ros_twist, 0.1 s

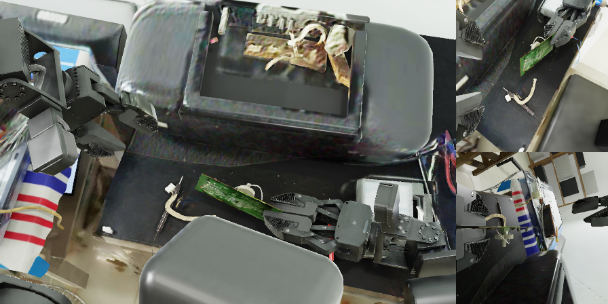R 287 -28 76, 13 97 -22, 95 -18 -25, 3. L 333 203 208, 2 -48 -88, -45 78 -43, 46. Camera 42 8 1016, 34 6 -94, 17 -99 0

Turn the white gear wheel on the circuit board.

right_twist: {linear: {x: 0.025, y: -0.005, z: 0.009}, angular: {x: 0.16, y: -0.12, z: -0.60}}
right_gripper: {position: 0.000}
left_twist: {linear: {x: 0.000, y: -0.028, z: -0.001}, angular: {x: 0.10, y: -0.22, z: -0.68}}
left_gripper: {position: 0.045}
